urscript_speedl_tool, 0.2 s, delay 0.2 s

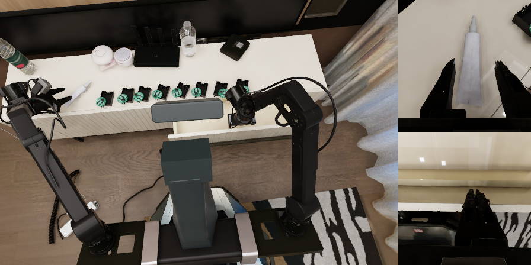R 156 892 332, -1 99 17, 100 0 9, 0. L -578 862 446, 52 54 66, 75 9 -66, 49. Camera 1073, -1 95 30, 100 1 0

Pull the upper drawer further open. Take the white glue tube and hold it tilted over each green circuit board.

speedl(in_tool([-0.015, -0.007, 0.101, 0.00, 0.01, -0.01]), a=5) # right
rq_move(255) # right
speedl(in_tool([-0.062, -0.005, 0.064, 0.00, 0.00, 0.00]), a=5) # left
rq_move(130) # left
